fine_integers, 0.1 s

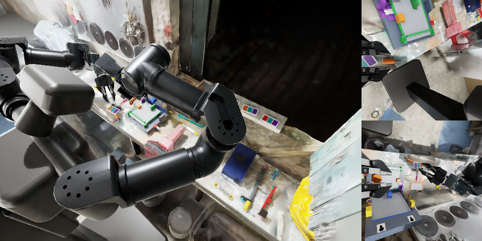R 324 76 297, 28 63 -72, 94 -2 34, 16. L 329 290 111, -26 -58 -77, -91 41 0, 20. Camera 12 -461 824, 48 41 -77, 65 -76 0
32385,7622,29746,-18163,-20176,-10357,1563,32912,28997,11064,13676,-21144,4895,2029

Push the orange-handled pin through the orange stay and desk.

32380,7620,29741,-18145,-20178,-10363,0,32988,29030,9527,13678,-21121,4848,2136
